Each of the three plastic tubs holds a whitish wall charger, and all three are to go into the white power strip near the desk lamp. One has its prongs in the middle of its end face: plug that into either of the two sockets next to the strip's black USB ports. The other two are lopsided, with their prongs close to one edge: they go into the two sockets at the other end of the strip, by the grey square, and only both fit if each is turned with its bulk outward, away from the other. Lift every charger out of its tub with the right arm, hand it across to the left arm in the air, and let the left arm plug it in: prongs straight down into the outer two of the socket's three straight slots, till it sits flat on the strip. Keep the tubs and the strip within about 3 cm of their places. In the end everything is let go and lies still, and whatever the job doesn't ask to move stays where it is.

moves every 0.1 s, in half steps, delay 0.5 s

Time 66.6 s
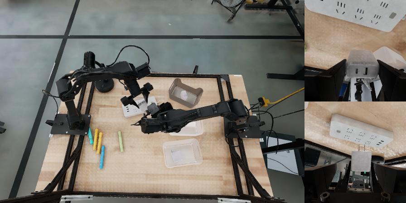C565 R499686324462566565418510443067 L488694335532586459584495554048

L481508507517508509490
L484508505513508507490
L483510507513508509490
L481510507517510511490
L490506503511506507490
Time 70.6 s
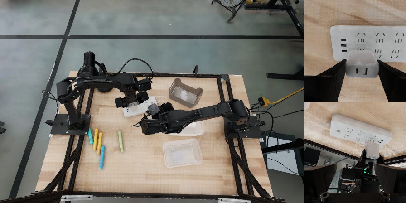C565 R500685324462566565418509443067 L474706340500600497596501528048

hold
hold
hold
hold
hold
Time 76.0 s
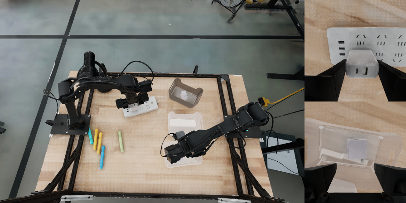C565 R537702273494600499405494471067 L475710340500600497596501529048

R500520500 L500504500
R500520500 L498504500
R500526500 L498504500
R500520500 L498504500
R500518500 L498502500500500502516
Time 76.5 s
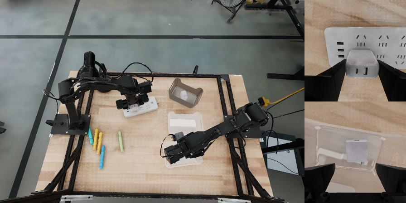C565 R537708273494600499405494471073 L475712340500600498596500529048

R500524500 L498500500500500502515
R500520500 L500500500500500500513
R500520500
R500524500
R502520500
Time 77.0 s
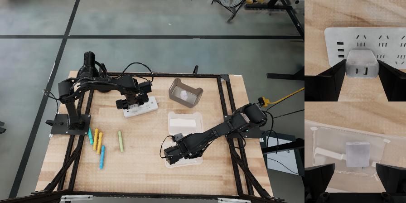C565 R537713273494600499405494471073 L475712340500600498596500529048

R500518500
R500524502
R500528500 L500496500
R500526500 L500494500
R500516500 L502484500
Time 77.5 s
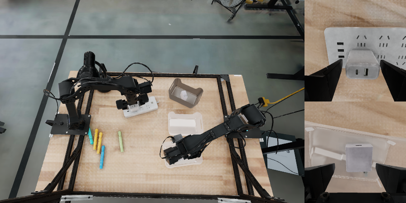C565 R537718273494600499405494471073 L474713340500600497596501529061

R502512500 L500480502
R500506500 L502474500
L502472500
L500480500
R500500500502500500460 L500480500
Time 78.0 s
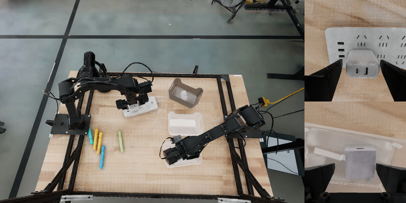C565 R537724273494600499405494471073 L475711340500600498596501529061

R500500500500500500460 L500474500500498498500
R500500500500500500460 L502478500
R500500500500500500460 L504480498502498496500
R500500500500500500460 L504476498505498492500
R500500500500500500460 L504480498502498494500
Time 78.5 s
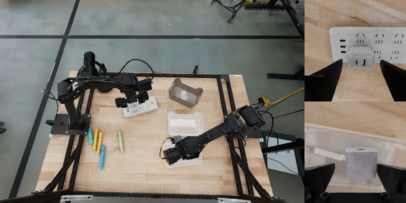C565 R537724273494600499405494471062 L475706340500600498596501529061

L504480498505496492500
L506476498507494489500
L504480498505496488500
R500494500 L504480498505496488500
R500488500 L506476498505496486500
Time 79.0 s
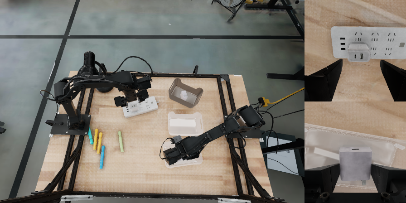C565 R537724273494600499405494471051 L475700340504600500595496530061

R500490500 L506480498505496490500
R498482500 L506482498505496490500
R498474500 L506476498507494487500
R498478500 L506480498505496488500
R500478500 L504480498505496490494
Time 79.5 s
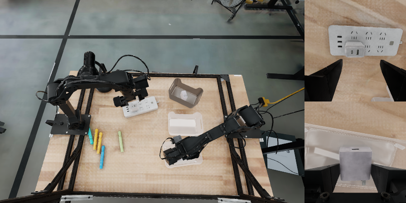C565 R538724273495600499405495471051 L477695340514599505593485533061

R498474500 L506476498507496487494
R498478498 L504480498505496488500
R498478498 L504480498505496488500
R498472500 L506476498505494488500
R498476500 L506480498505496490500
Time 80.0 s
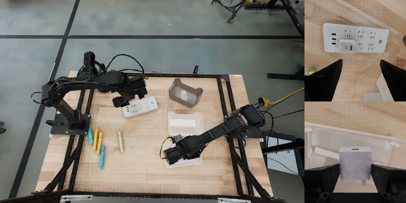C565 R538719273494600499405494471051 L478690340522597510590476535060

R498478500 L506480498505494488500
R498476500 L506474498507494487500
R498478500 L506480498505496490500
R500478500 L504480498505496490500
R498474498 L506476496507496487500
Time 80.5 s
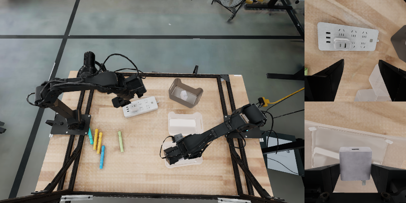C565 R537714273494600499405494471051 L480684339531594516586465537056

R498476500 L504480498505496488500
R498476500 L504480498505496488500
R498474500 L506476498507494487500
R498478498 L506480496505496490500
R498478498 L504484498503498492500
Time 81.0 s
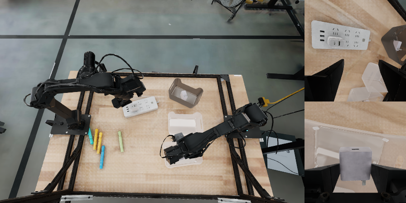C565 R537709273495600499405495471051 L481679339540589523580454538056

R498472500 L504482500505496490500
R500478500 L502488500502498494500
R500486500 L500496500
R500492500 L500496500500498498500
R498488498
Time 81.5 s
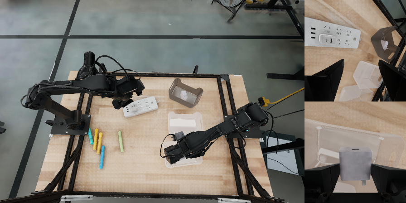C565 R537703273494600499405494471051 L483674338547584528575446538056

R498488498 L500498500
R498488500 L500496500
R498488500 L502496500502500498500
R498488500 L502498500
R500490500
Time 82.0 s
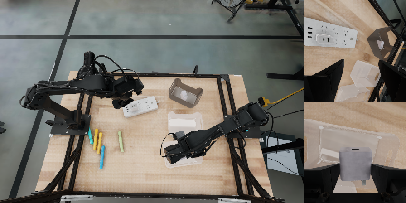C565 R537700273494600499405494471051 L483673338549582530572443538056

R500490500
R498488498
R498490500
R500496500
hold
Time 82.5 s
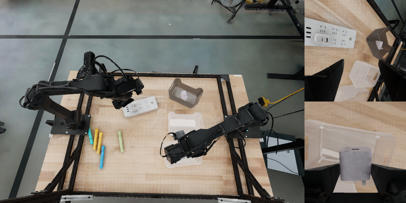C565 R537698273494600499405494471051 L484672338550581531572442538056

hold
hold
hold
R492500503498506502490
R469504518488524503490
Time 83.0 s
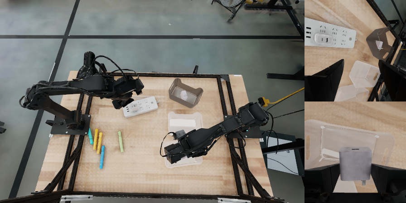C565 R537696273494600499405494471051 L483672338549581531572442538056

R439510537473544506490
R411510563461562511490
R395508590453574516490
R388502622446582518490
R394494648442584520490
R409484667442580524490
R430480677446572526490
R455476671454560526490
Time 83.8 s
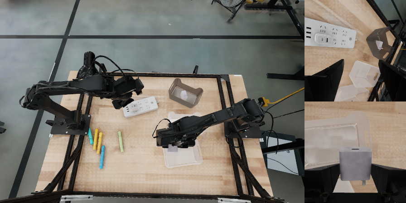C565 R520698285482596481402485514051 L483672338549581531572442538056

R478474653462548523490
R493478618471536518490
R499486570481520511490
R500496526492506503490
hold
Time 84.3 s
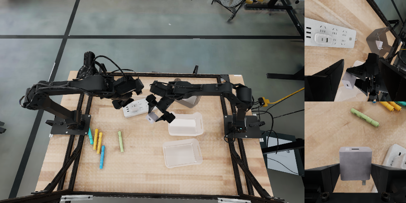C565 R500695326444575465439491579051 L483672338550581531572442538056

hold
hold
hold
hold
hold
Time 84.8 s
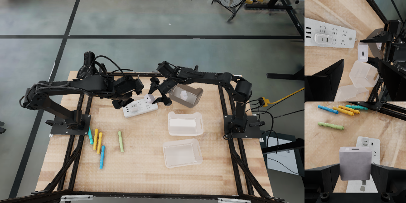C565 R499693343432565466454498589051 L483672338550581531572442538056

L502504500
L506506504500500498500
L511514507498500496500
L517520509498500494500
L519522512
L519522512500500496500
L512514505
L512514505498500496500
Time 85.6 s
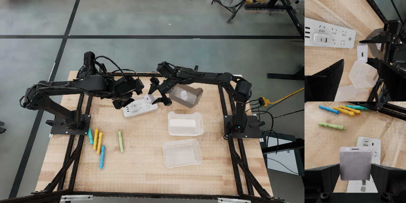C565 R499693342432565466454498589051 L484673339551580531571441538056

L513520509
L510516507
L510514507500500498500
L513514507500500496500
L513514507
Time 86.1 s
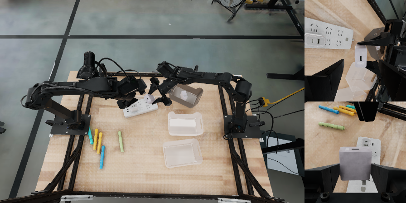C565 R499693342432565466454498589051 L488677341554579531568438539056

L510514505
L510514505
L512516505
L508512505500500500500
L506510502500500498493
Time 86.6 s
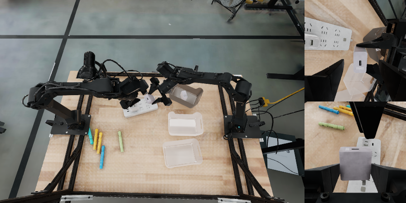C565 R499693342432565466454498589051 L491681343556577530567436539056

L508510503500500500493
L508510503
L508508503
L506510504
L504508502
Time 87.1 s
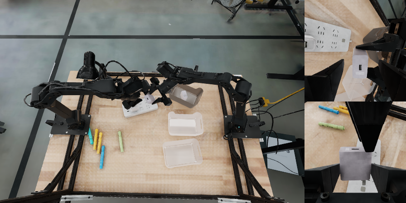C565 R499693342432565466454498589051 L493684344556577531566436539053

L504508502
L506508502
L506508502
L506508502
L506508502
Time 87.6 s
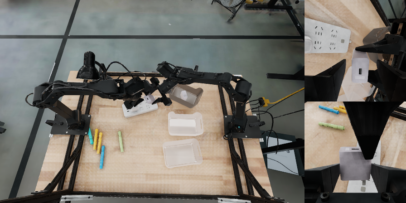C565 R499693342432565466454498589051 L495686345556577531566436539050

L506510502
L506508502
L506508502
L504508502
L502506502
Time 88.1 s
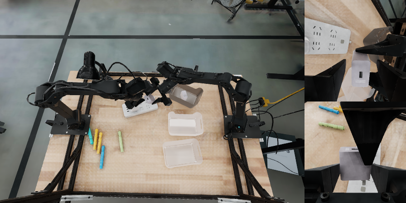C565 R499693342432565466454498589051 L496688346556577531566436539050

hold
L500502498498500500460
L500500500498500500460
L500502500500500500464
L500500500500500500473
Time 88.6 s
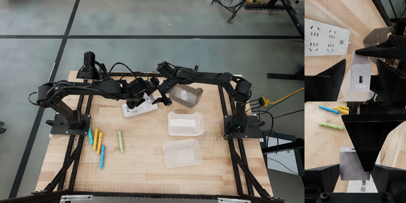C565 R499693342432565466454498589051 L497689346556577531566436539050

L500500500500500500473
L500498500500500500473
hold
hold
hold
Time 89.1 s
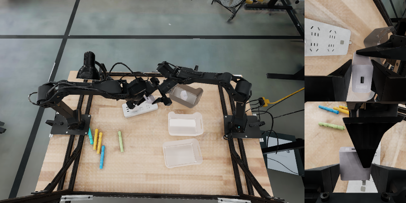C565 R499693343432565466454498589051 L497690346556577530566437539029

hold
R500500500500500500521
R500502500500502500521
R500500500500502500518
hold
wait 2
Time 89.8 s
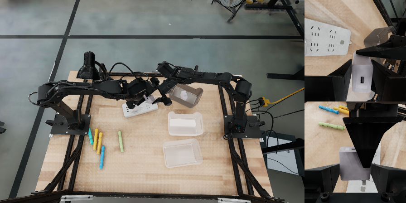C565 R499693343432565466454498589052 L497690346556577530567437539029

hold
hold
hold
R504498502
R506496504
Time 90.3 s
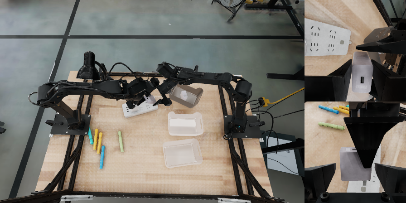C565 R499692342431565466455498589070 L497690346556577530567437539029

R513490507
R519484508
R523486510502500498500 L500504500500502502490
R525494510502500496500 L500504500498502506490
R525500508503502492500 L500510500495504514490
R527506510503504488500 L498514498492506519490
R518506505503502490500 L496512500495504514490
R518504505503502490500 L498514500495506518490
R523506510503504488500 L498518498492510525490
